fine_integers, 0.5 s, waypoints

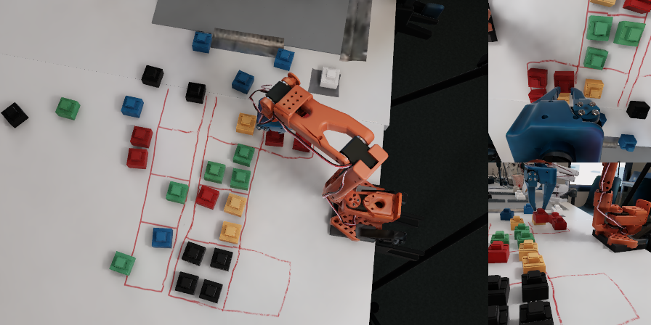R 151 -107 63, -2 -2 -100, 100 4 -2, 15. Camera 150 212 896, 4 -29 -96, -99 -15 0
15118,-10668,6262,-21769,-22636,424,1464

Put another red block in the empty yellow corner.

14806,-11062,4482,-21889,-22726,396,0
